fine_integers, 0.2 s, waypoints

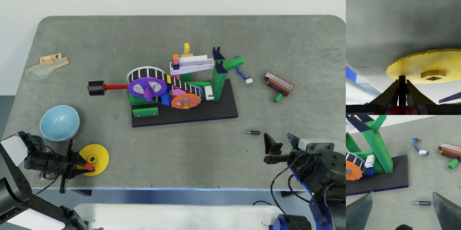R 241 -267 202, 86 24 -45, 12 -95 -28, 69. L 187 293 21, 2 -71 -70, 100 2 0, 9. Camera -2 7 851, 43 2 -90, 2 -100 -1
24104,-26715,20182,-24379,566,-14445,6937,18678,29267,2087,17376,17701,-7215,851

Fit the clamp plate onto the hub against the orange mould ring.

24119,-26723,20182,-24380,587,-14441,6970,18665,29221,2767,17441,17654,-7236,0
